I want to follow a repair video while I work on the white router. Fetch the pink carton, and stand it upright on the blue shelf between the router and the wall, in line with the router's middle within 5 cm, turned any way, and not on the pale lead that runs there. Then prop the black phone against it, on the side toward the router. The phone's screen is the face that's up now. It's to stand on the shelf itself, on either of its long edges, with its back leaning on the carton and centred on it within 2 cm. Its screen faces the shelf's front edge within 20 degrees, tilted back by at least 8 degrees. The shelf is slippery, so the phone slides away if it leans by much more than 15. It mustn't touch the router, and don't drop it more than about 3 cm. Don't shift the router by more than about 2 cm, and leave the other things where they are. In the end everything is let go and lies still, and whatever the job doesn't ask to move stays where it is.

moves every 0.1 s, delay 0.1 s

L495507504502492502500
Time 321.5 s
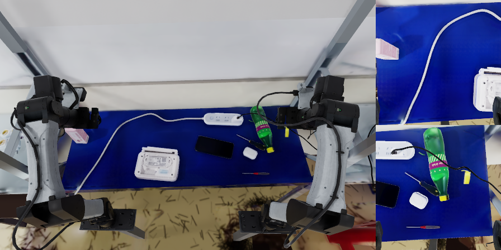C560 R587668349499588548600502500098 L409668353503589545600498498098

L490514509504485504500
L486517510505478506495
L485514507506474507495
L483512506508472508495
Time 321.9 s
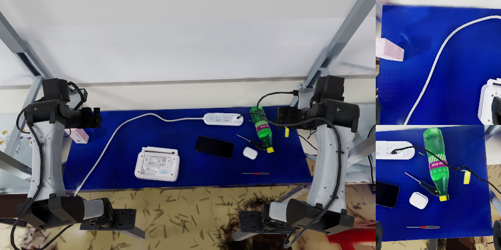C560 R587668349499588548600502500098 L407674357496589546600501508096

L481512507508471508500
L481513507508470508500
L480512507509470508500
L480513507509470508494
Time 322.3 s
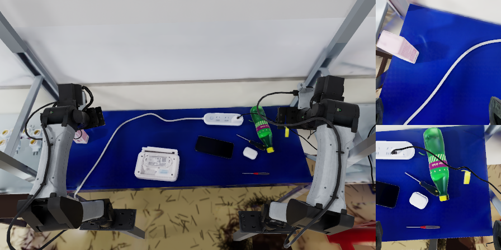C560 R587668349499588548600502500098 L403681360477585547594507532092

L479513508509470508494
L479515510508470509494
L479517510507470509500
L480517510508470509500
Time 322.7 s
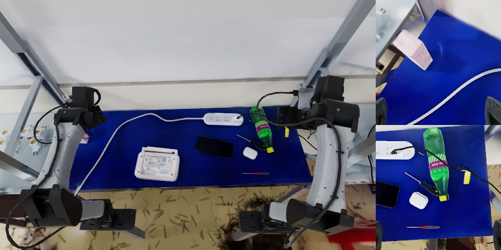C560 R587668349499588548600502500098 L398688364456579543580512559084

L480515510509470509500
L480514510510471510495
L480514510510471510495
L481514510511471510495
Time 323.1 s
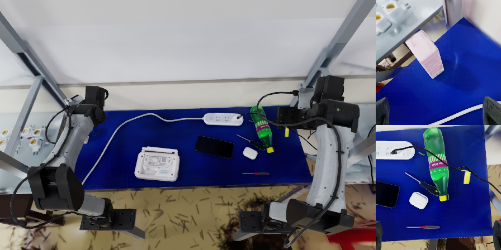C560 R587668349499588548600502500098 L393696367440573531560515579080

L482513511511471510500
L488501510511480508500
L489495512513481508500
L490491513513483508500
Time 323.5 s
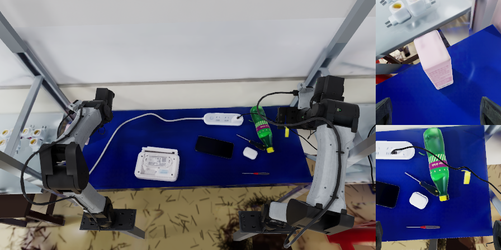C560 R587668349499588548600502500098 L390705368429568517539518590076

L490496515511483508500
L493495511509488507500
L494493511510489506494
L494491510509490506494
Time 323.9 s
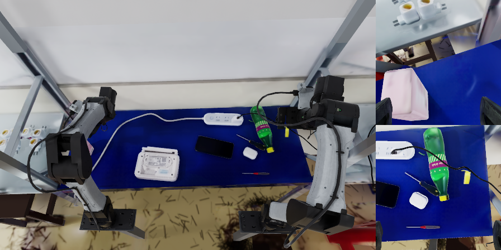C560 R587668349499588548600502500098 L387707370423563510524514596075

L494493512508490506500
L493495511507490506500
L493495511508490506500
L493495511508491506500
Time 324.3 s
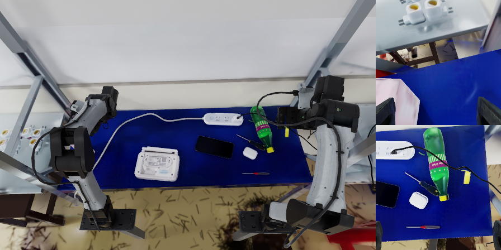C560 R587668349499588548600502500098 L386709371421561504515512598071

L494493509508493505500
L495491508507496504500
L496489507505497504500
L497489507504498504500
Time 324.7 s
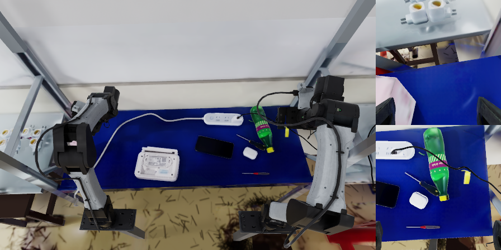C560 R587668349499588548600502500098 L386710372419559502509509599071

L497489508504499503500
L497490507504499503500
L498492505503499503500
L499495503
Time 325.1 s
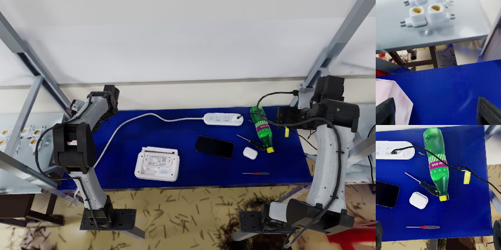C560 R587668349499588548600502500098 L385708373418558503508507599071

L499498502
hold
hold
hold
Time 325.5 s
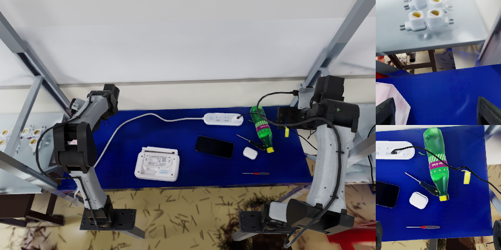C560 R587668349499588548600502500098 L385707374417556503507505600071

hold
L506501486500503499500
L511502472499506499500
L514503460499508499500
L515497468501509498500
L513496472500508498500
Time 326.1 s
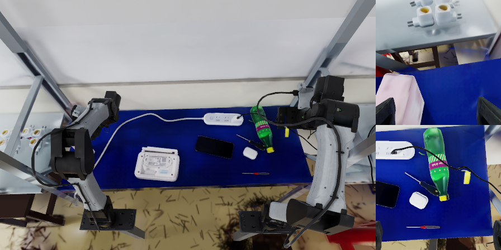C560 R587668349499588548600502500098 L387709366417556505510506599071

L512500474499507498500
L512503476498507498500
L511503479499507498500
L509502482500506498500
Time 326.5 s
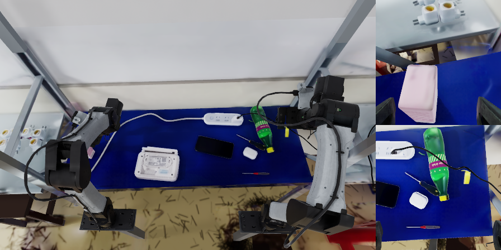C560 R587668349499588548600502500098 L390708359418556510516506599071

L508502484499505498500
L507503486499505498500
L507504486499504498500
L507503486499504497500
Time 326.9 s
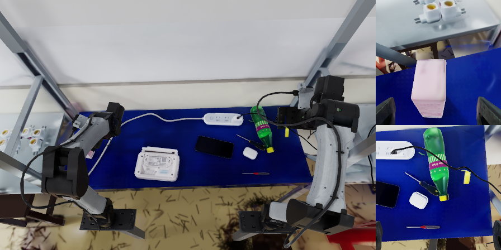C560 R587668349499588548600502500098 L391708355418556512519506598071

L507503487499504497500
L506503488499504497500
L505504490499503498500
L504505492499503498500
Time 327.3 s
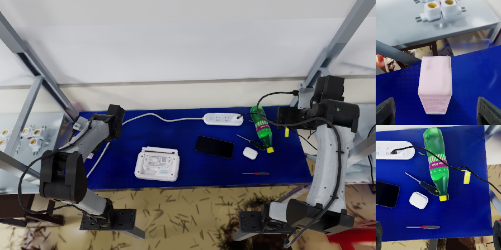C560 R587668349499588548600502500098 L392707354419556514520506598071

L504505493499503498500
L503504493499503498500
L503503494499503498500
L503502496
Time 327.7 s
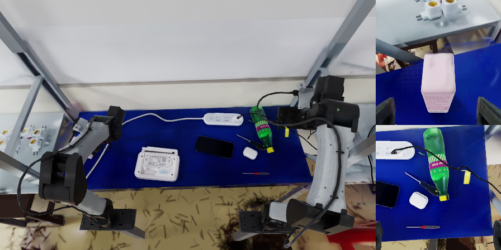C560 R587668349499588548600502500098 L393708352419557514521506597071

L502502498
L501502499
hold
hold
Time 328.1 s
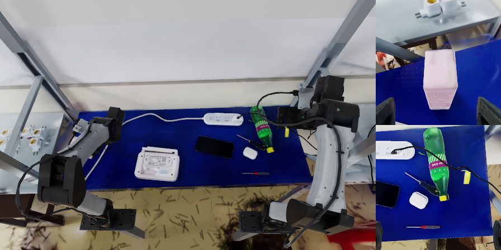C560 R587668349499588548600502500098 L393708352420558515523507597071

hold
hold
L491511502500500498500
L483522505499500497500
L478527502496501496500
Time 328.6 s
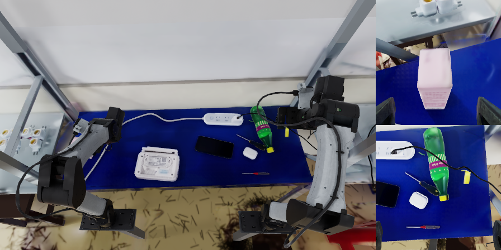C560 R587668349499588548600502500098 L393710353421558518524502597071

L482521498493501497500
L485519498492502498500
L487518501494501498500
L486520500494501498500
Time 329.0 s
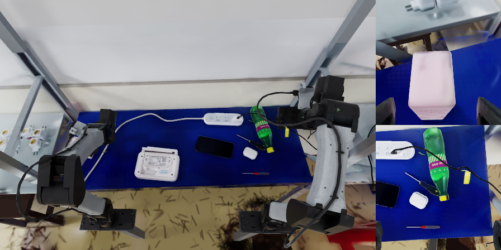C560 R587668349499588548600502500098 L388715354423561519525502597071

L488520498493501498500
L489519497493501498500
L491517498494500498500
L491516498495500498500
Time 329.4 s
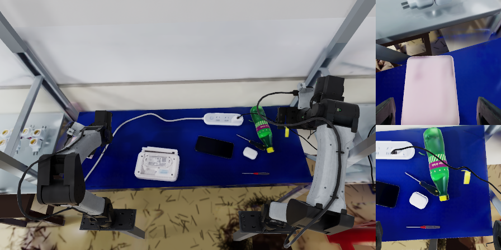C560 R587668349499588548600502500098 L384719355424562519526502597071

L492516498495499498500
L491516498495499498500
L492515498495499498500
L494512497495499499500
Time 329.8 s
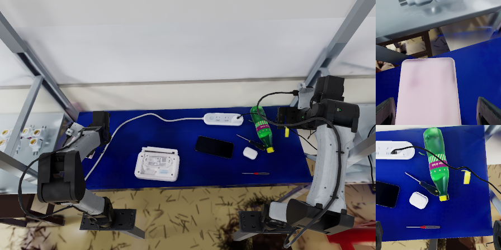C560 R587668349499588548600502500098 L383721356425564519526503596071

L496510497496499499500
L496509497497499499500
L496509497497499499500
L496509497497499500500
